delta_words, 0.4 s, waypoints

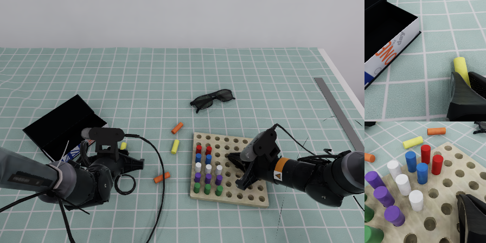R 141 529 309, -61 55 57, 69 1 73, 0. L -151 543 328, 4 66 75, 100 0 -4, 12. Camera 554, 1 78 63, 100 -2 0

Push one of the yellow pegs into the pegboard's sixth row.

R right 2 down 4 near 2 tipnear 1 tipright 1 L right 10 up 20 near 3 tipnear 2 ccw 4 tipright 10 close 12
